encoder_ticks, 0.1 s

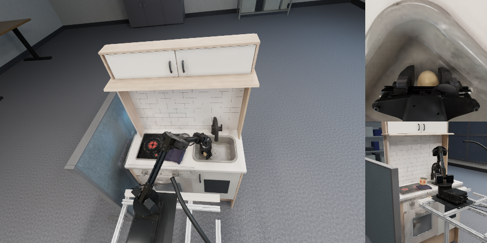R joints -32 50 -8 4 46 13, 336 -218 -50, -1 -1 -100, 74 68 -1, 41. Camera -194 -258 829, 66 18 -73, 13 -98 -12
1684,2621,1960,2097,2575,2191,41

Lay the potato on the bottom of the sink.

1685,2607,1970,2098,2567,2188,42
